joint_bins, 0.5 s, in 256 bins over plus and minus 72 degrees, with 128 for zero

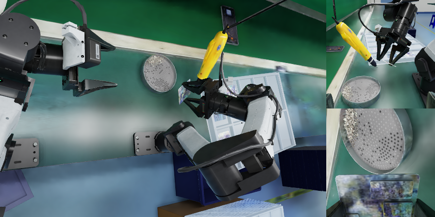R joints -56 61 41 -77 -36 -2, 146 -271 113, 43 42 -80, -69 -41 -59, 57. L joints -15 57 16 40 75 0, 168 16 224, -1 -100 -1, -100 1 1, 78. Camera 4 196 702, 13 -53 -84, -8 -85 53

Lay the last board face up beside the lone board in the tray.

99 140 136 130 147 111 132 128 128 128 128 128 128 203
